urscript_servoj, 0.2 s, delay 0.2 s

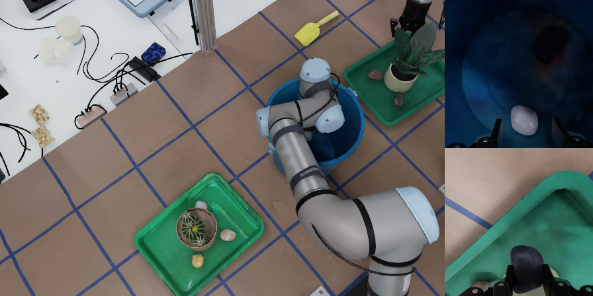R joints 59 -60 88 -95 -81 17, 555 -508 68, -27 33 -90, -77 -64 0, 33. L joints -116 -121 -86 -70 89 -164, 515 -26 83, -13 4 -99, 67 74 -6, 54. Camera 158 520 1454, 32 -20 -93, -61 -79 -4
servoj([1.0267, -1.0457, 1.5354, -1.6562, -1.4177, 0.2965]) # right
rq_move(159) # right
servoj([-2.0208, -2.1167, -1.4985, -1.2161, 1.5614, -2.8594]) # left
rq_move(98) # left

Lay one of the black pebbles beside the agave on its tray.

servoj([1.0208, -1.0497, 1.5634, -1.6799, -1.4220, 0.2913]) # right
rq_move(255) # right
servoj([-2.0233, -2.1369, -1.5027, -1.1945, 1.5584, -2.8620]) # left
